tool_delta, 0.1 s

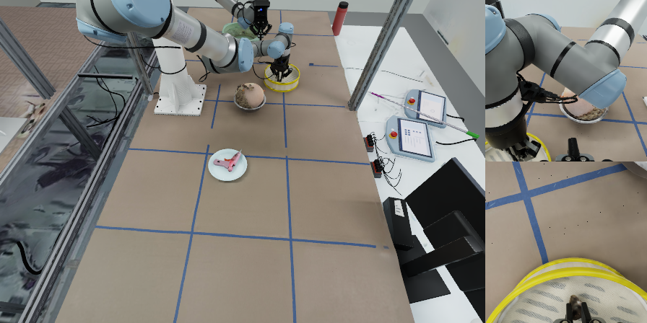R 227 943 1287, 2 100 6, -95 0 33, 15. L 101 735 1352, 1 61 -79, -100 0 -1, 0. Camera 995, 0 82 58, 100 0 0

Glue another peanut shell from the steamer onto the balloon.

R519499442500501502485 L500500500500500500500
